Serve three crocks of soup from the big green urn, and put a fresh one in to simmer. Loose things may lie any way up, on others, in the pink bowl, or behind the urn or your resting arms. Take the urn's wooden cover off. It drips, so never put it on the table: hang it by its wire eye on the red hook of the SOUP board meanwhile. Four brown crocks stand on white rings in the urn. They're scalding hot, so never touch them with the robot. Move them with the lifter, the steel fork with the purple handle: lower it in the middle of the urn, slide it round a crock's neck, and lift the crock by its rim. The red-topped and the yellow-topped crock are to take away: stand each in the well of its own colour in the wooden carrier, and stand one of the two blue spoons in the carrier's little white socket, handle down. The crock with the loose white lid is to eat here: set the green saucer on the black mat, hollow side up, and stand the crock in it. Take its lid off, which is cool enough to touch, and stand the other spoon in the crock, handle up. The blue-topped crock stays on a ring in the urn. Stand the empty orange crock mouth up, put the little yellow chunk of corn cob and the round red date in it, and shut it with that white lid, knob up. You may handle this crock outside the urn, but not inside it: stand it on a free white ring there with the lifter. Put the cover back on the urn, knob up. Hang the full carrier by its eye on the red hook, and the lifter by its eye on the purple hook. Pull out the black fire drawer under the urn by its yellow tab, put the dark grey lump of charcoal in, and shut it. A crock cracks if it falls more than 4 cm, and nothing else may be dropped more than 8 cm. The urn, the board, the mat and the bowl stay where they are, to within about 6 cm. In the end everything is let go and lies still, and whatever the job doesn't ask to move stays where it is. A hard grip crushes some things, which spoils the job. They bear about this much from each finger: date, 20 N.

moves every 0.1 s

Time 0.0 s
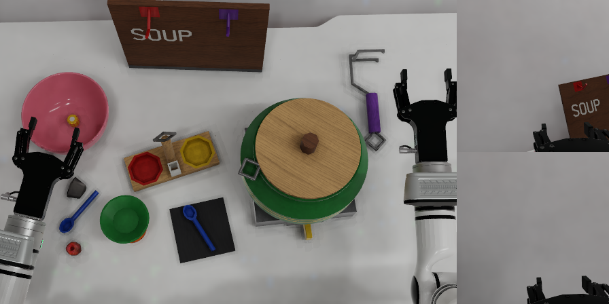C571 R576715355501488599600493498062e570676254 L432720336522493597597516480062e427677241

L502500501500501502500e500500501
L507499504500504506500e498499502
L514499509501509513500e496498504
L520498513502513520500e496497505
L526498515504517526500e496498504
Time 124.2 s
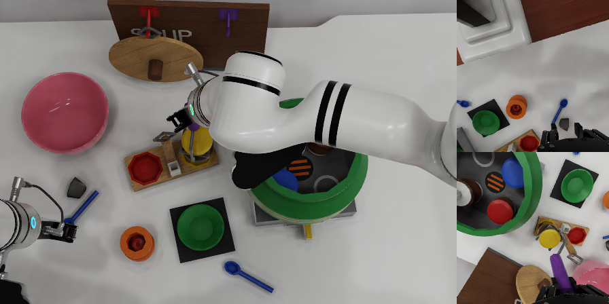C571 R485709336478592533418500443020e552621292 L436720295505598518403501523032e388625254

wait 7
R500507501
R499513502
R500514501
R500512500
R501509499
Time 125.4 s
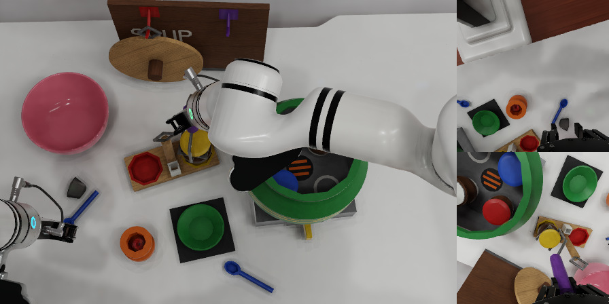C571 R484714337477592533418500443020e551624292 L436720295505598518403501523032e388625254

R501508499
R500507500
R501507500
R501505500
R501503500
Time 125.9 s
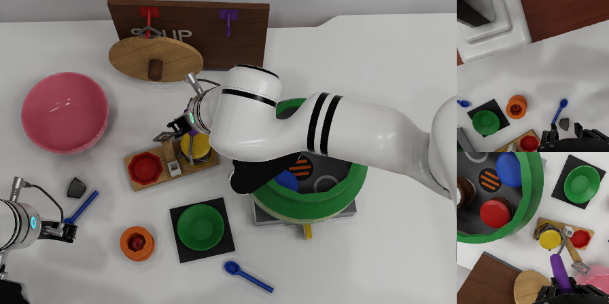C571 R484717337477592533418500443020e551626292 L436720295505598518403501523032e388625254

R500501496
R500501491
R499500489
R500500491
R500500491
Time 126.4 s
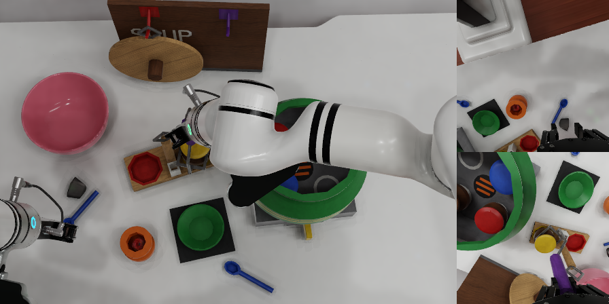C571 R483717333477592533418500443020e551625292 L436720295505598518403501523032e388625254

R500500490
R499500489
R499499489
R499499488
R499499488
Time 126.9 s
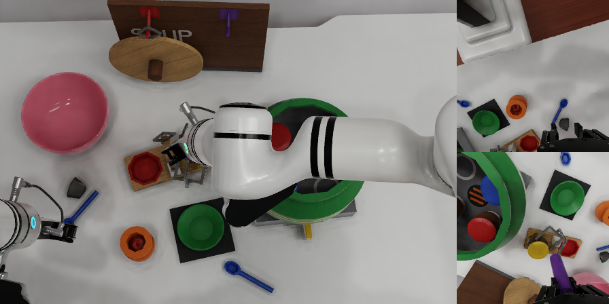C571 R482717326477592533418500443020e552624292 L436720295505598518403501523032e388625254

R500497492
R500495496
R501489499
R500484500
R501475501
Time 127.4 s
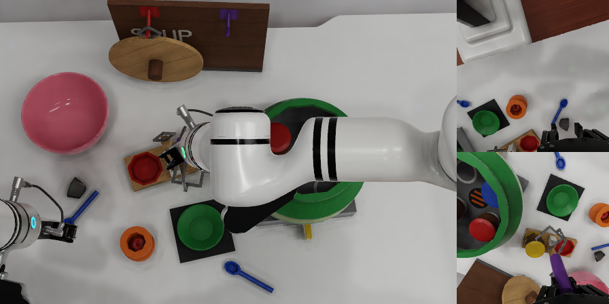C571 R482711324477592533418500443020e552622292 L436720295505598518403501523032e388625254

R501468500
R501479501
R502494501
R502500499
hold
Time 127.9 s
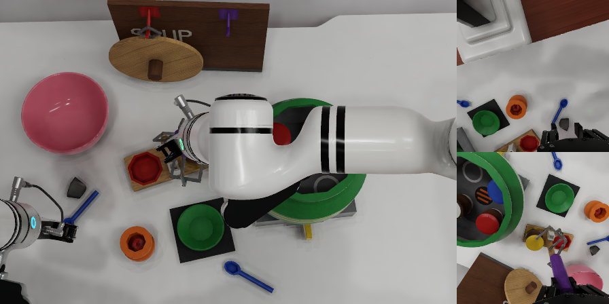C571 R482705324477592533418500443020e553616292 L436720295505598518403501523032e388625254

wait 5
R506488501500504500490
R512475501500507500490
R523463503501510500490
R533459504501512500490
R535467505501511500490
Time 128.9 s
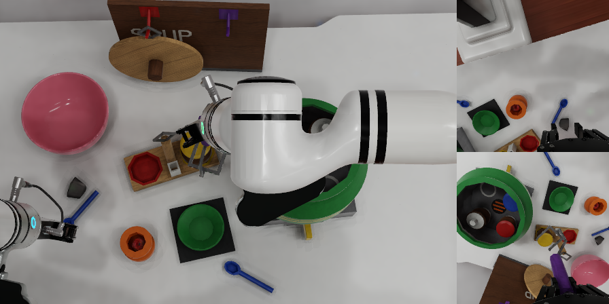C571 R492690325483592536410500457020e559608291 L436720295505598518403501523032e388625254

R533477505500509500490
R533482504500509500490
R523489503500507500490
R524494503500506500490
R531495502500508500490
